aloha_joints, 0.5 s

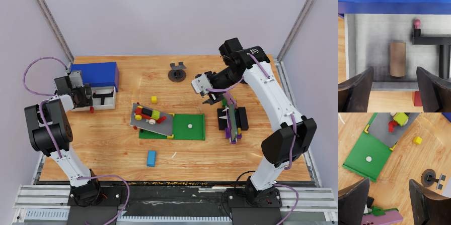R joints 20 97 105 -82 -43 -102, 302 -96 269, -5 71 -70, 80 45 40, 57. L joints 19 104 59 0 10 10, 429 425 48, 70 5 -71, 8 -100 0, 59. Camera -196 -4 958, 52 2 -85, 1 -100 -2
[0.324, 1.824, 1.026, 0.002, 0.175, 0.180, 0.65, 0.347, 1.696, 1.837, -1.433, -0.758, -1.775, 0.62]

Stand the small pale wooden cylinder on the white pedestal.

[0.311, 1.872, 1.015, 0.065, 0.167, 0.170, 0.64, 0.347, 1.696, 1.837, -1.433, -0.758, -1.775, 0.63]
